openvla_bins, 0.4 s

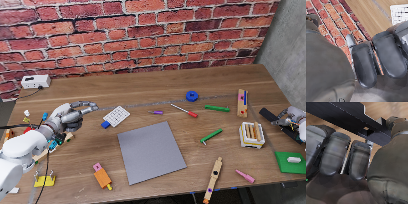R 561 91 970, -21 47 86, -80 42 -43, 24, tips -56 -149 229, -54 -181 230, -26 -147 132, -5 -150 127, 11 -158 120. L -213 23 776, 93 0 37, -37 -13 92, 51, tips -78 139 218, -78 201 218, -34 149 120, -14 153 120, 4 157 115. Camera 873, 0 -65 -76

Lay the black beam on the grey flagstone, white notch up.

97 123 111 131 114 127 0 128 128 128 128 128 128 128 128 128 128 128 128 128 128 128 161 141 136 144 137 150 111 130 132 128 130 124 128 128 128 128 128 128 128 128 128 128
